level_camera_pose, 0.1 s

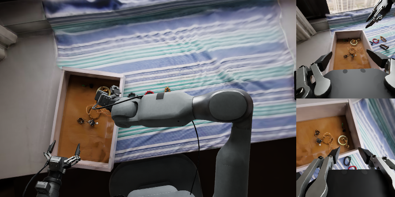R -181 1119 113, -30 90 31, 40 -18 90, 60. L -351 1084 -94, 11 59 80, 99 -1 -13, 100. Camera 1328, 0 100 8, 100 0 0
R455780278470590531540482590060 L412771226511559580599499487100

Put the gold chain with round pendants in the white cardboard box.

done
